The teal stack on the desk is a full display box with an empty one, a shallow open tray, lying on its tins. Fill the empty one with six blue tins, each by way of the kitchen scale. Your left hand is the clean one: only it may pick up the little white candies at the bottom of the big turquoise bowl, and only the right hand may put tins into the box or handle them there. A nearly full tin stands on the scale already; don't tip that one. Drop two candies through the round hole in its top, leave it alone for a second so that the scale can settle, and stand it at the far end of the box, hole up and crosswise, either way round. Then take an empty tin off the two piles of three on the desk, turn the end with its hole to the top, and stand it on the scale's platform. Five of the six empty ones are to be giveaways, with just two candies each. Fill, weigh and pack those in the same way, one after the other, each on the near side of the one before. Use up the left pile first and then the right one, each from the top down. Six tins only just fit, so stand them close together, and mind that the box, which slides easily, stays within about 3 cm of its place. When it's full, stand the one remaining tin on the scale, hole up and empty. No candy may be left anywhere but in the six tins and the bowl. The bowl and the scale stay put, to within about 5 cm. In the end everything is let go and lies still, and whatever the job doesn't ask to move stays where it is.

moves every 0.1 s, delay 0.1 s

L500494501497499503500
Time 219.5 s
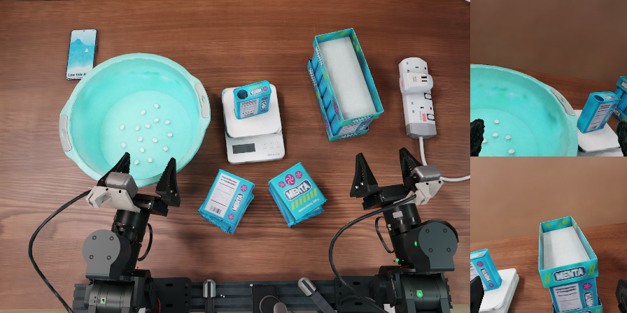C573 R567673311483501599596521516088 L461672308522501598595476479089

L500487501494499505500
L493478505489496508500
L485466509488494511500
L485467516486496513460
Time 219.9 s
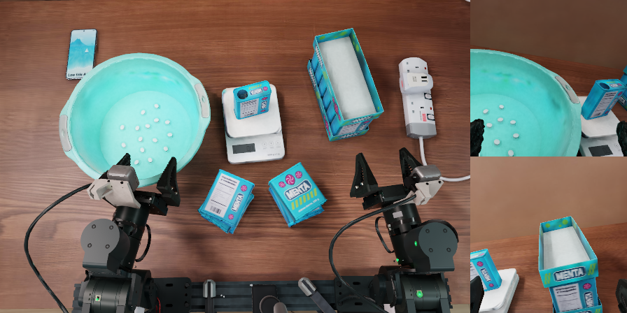C573 R567673311483501599596521516088 L461672309520519596596477484089

L488471520485500513460
L487478524485502513460
L485481526486503513473
L485488527486504512485
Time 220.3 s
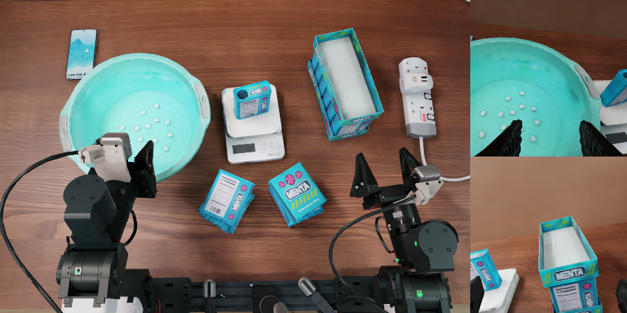C573 R567673311483501599596521516088 L455669315514545588599486492026

L485492528486505512500
L482498528485504513500
L479502528484503514500
L479507527484504514500
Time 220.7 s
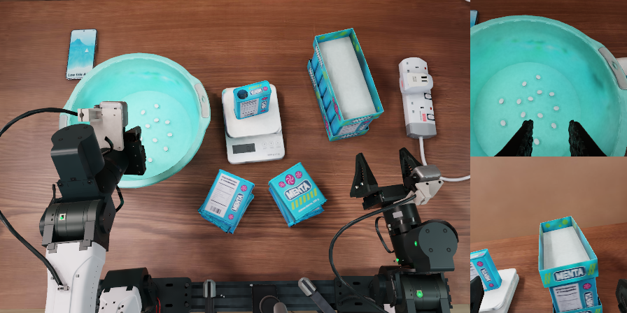C573 R567673311483501599596521516088 L450675324511570571599495490023

L479512526484505513500
L481515524485506512500
L483519523484507511500
L489523521484509510500
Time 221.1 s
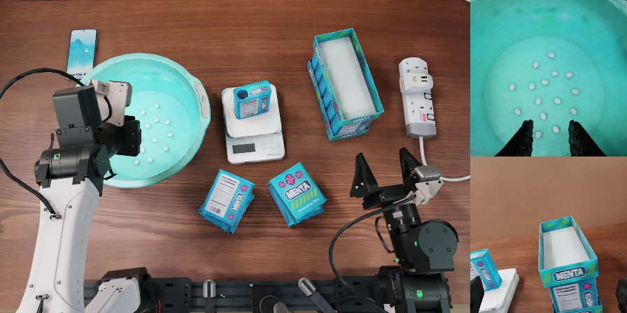C573 R567673311483501599596521516088 L446683328508584554599500486023

L493525521484510509500
L493528518483510508500
L492531516483510508500
L493518514490508506500
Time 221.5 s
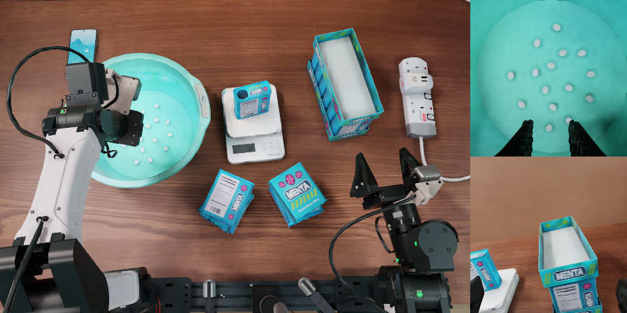C573 R567673311483501599596521516088 L444695331506595531597501477023

L495518512491508504500
L497517512491508503500
L497519512491507503500
L498519509491506502500
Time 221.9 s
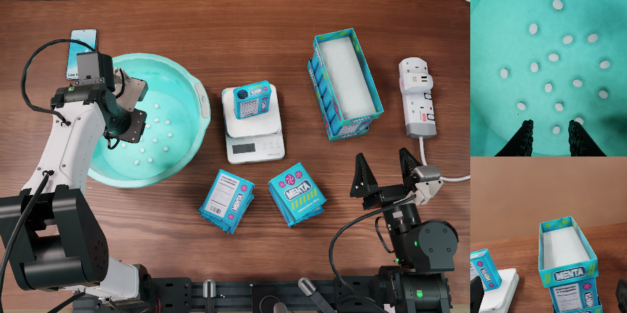C573 R567673311483501599596521516088 L443704332506598517596500471023

L499514509493505502500
L499511510495505501500
L500509509496504501500
L500504509498503501500
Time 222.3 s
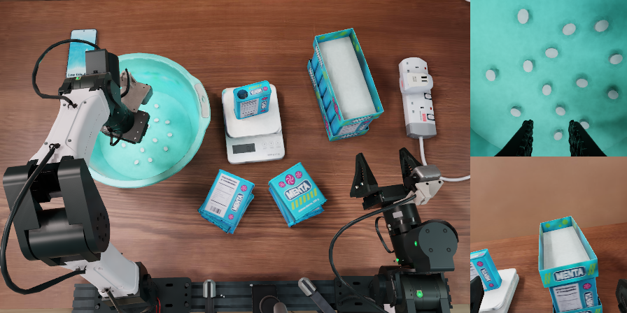C573 R567673311483501599596521516088 L443709332506600507595497468023

L500503509
L500503509502502501500
L500506509503502501500
L500508508502502501500
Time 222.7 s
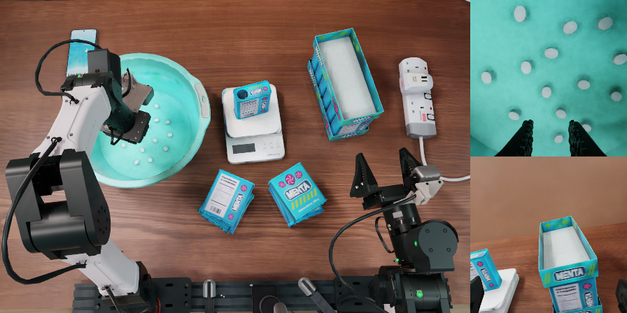C573 R567673311483501599596521516088 L442710333505600508595497468023

L501511503
L501511500
L501509499
L501507499
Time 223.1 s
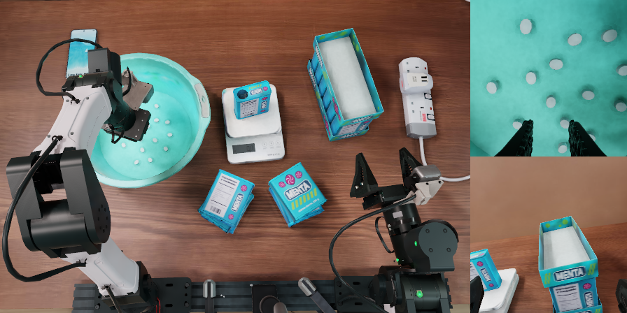C573 R567673311483501599596521516088 L442711334505599509595498468023

L501507499
L501507499
L501507500
L501506500
L501504500
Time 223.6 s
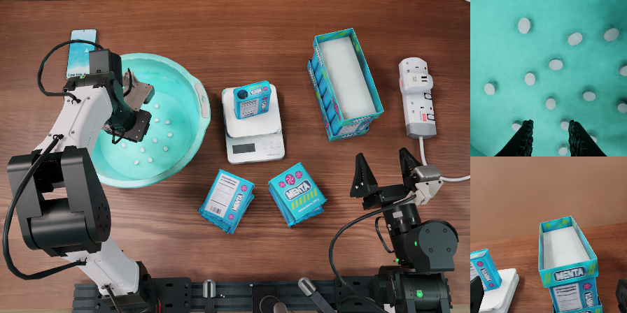C573 R567673311483501599596521516088 L442713334505600508594498467023

hold
hold
hold
L499507499
L499512499501501500500
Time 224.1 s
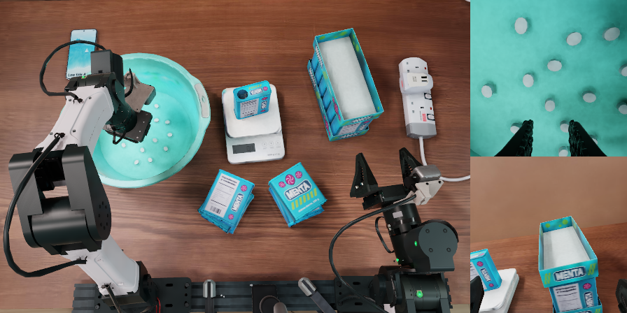C573 R567673311483501599596521516088 L442713334505600508594498466023

L499513497
L499512497
L499510499
L498509499
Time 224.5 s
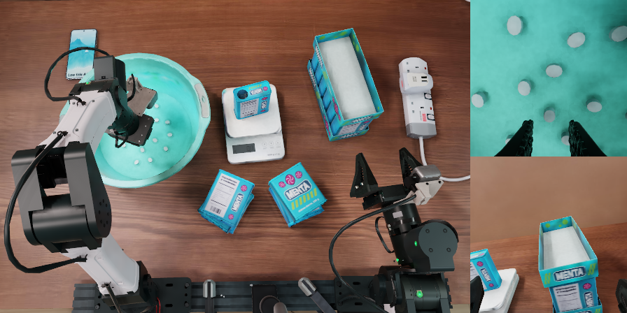C573 R567673311483501599596521516088 L443718334505599509594499465023

L498508499
L498508499
L498508499
L498507499
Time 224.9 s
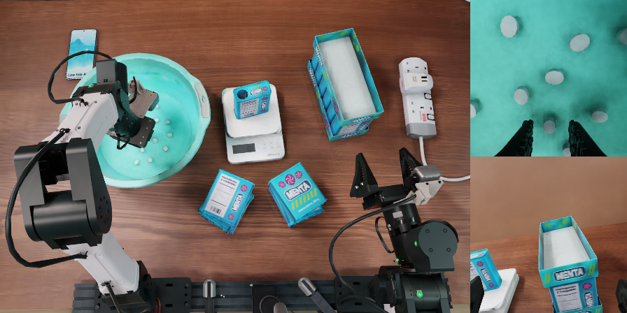C573 R567673311483501599596521516088 L443721334505599509594499465023

L498504499
L498501500
L498500500
L498499500
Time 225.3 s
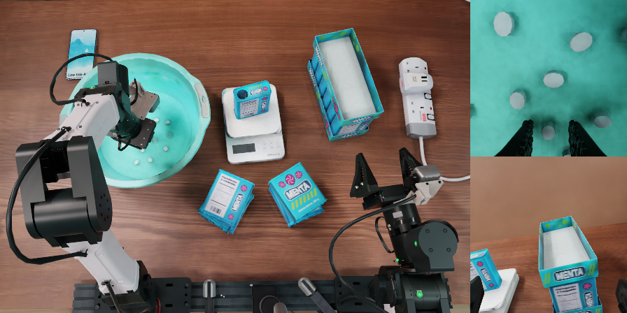C573 R567673311483501599596521516088 L443722334505600508594498465023

L498499500
L498500500
hold
L499500500500499500477
L499500500500499500477
L500499500500500500494
L500499500500500500494
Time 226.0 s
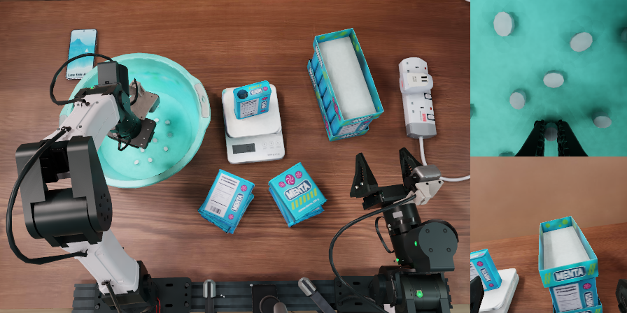C573 R567673311483501599596521516088 L443722334505600508594498465008

L500500500500500500494
L505485508503499498494
L510470515506499496493
L510460512506499496493
L510451513507499496494
L521441514510501496493
L532436517512502495493
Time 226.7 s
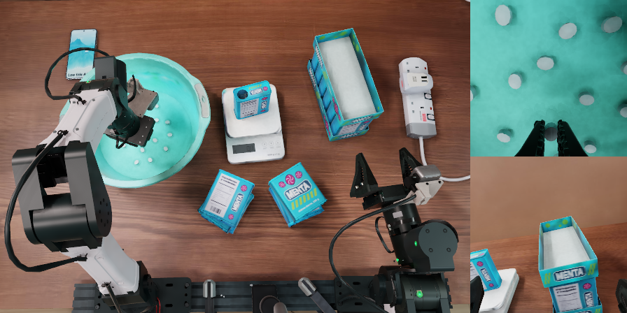C573 R567673311483501599596521516088 L444713332507600506594496466008

L544435519513503495494
L550437520512503494493
L550447519510501496493
L547456517508500498493
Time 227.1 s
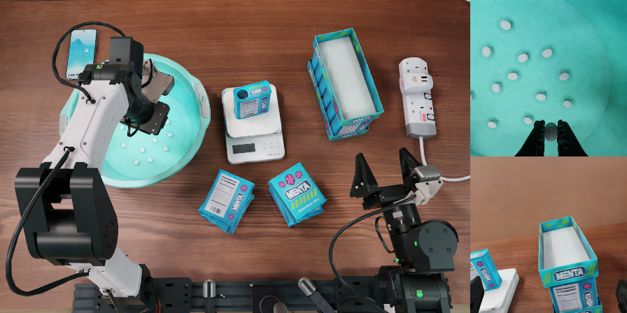C573 R567673311483501599596521516088 L459699336509599513591496459008

L534467513507498499493
L531470513507498498494
L531470512506498498493
L536468514507499498493
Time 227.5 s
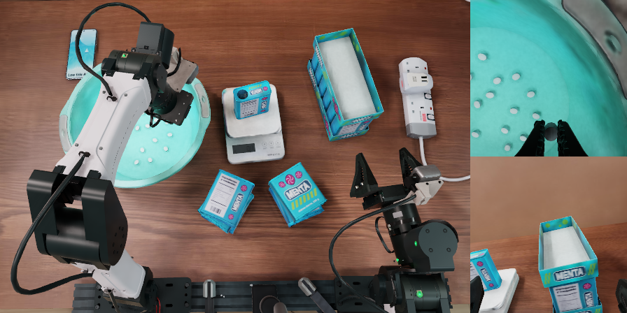C573 R567673311483501599596521516088 L470691339511598517591497458008

L540470514507500497493
L540475513505500497493
L539477512505499497493
L541479513505499497493
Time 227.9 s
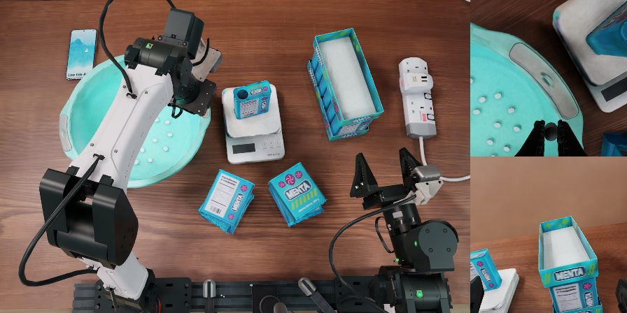C573 R567673311483501599596521516088 L485684342514597522589497455008

L541481512505499497493
L539484511505499498493
L527487508504499498493
L520495508504499499493
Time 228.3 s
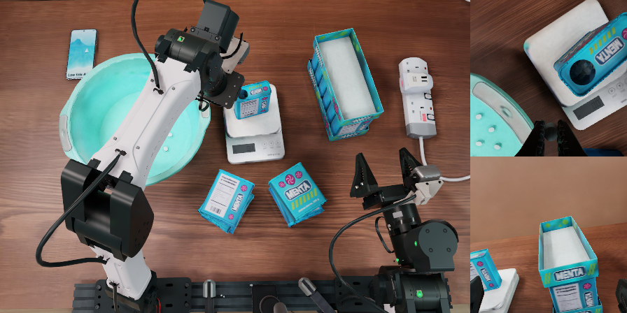C573 R567673311483501599596521516088 L496682344516596524588497453008

L516500509504499499493
L517503510504500499493
L515503507503501499493
L513503505503501499493
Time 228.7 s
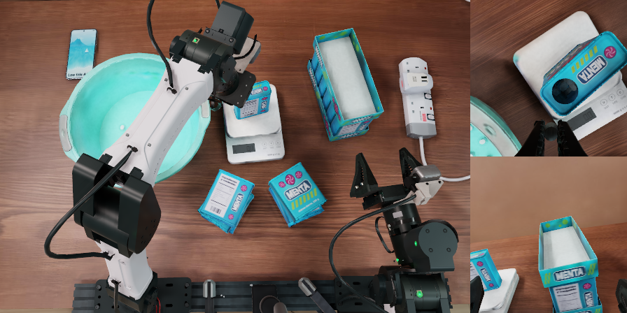C573 R567673311483501599596521516088 L500684346517595526588498453008

L510501504
L508504502
L506508501
L505510501
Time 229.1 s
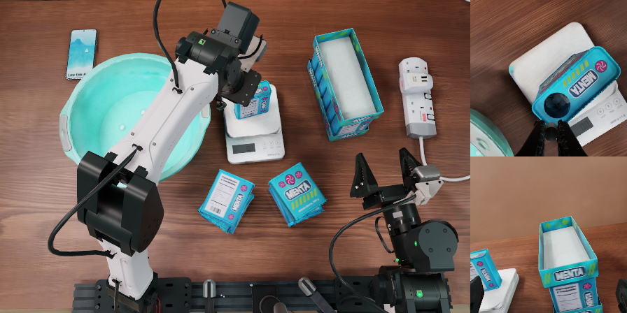C573 R567673311483501599596521516088 L502684348518594529588498452008

L505511501
L504508500
L503505499
L503502498
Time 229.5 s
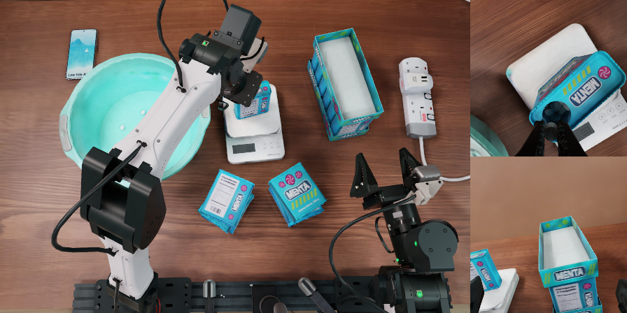C573 R567673311483501599596521516088 L502687349518594528588498452008

L503502499
L503502499
L503502499
L502502499
L501501499
hold
